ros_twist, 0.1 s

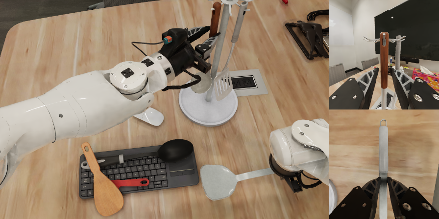R 321 -331 83, 13 -24 -96, -99 -4 -12, 16. L 597 -169 340, 54 -84 2, -84 -54 0, 27. Camera 95 16 800, 54 -8 -84, -14 -99 0

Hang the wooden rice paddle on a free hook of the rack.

right_twist: {linear: {x: 0.069, y: 0.012, z: 0.085}, angular: {x: -0.28, y: -0.42, z: 0.52}}
right_gripper: {position: 0.000}
left_twist: {linear: {x: -0.049, y: 0.070, z: -0.008}, angular: {x: 0.00, y: 0.00, z: 0.00}}
left_gripper: {position: 0.033}
